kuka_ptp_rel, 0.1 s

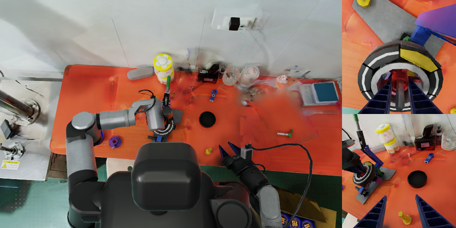R joints 58 -32 -23 -139 67 -36 32, 225 -280 214, 82 41 -39, 31 -90 -30, 50. L joints -73 33 -71 -98 61 80 -7, 362 7 102, 19 -6 -98, 24 -96 11, 28. Camera 41 -34 1244, 31 0 -95, -1 -100 0

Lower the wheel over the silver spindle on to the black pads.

R: GRIP(50.5)
L: PTP_REL {A1 0.12, A2 -0.11, A3 -0.12, A4 0.22, A5 -0.16, A6 -0.18, A7 0.05}
L: GRIP(0.0)
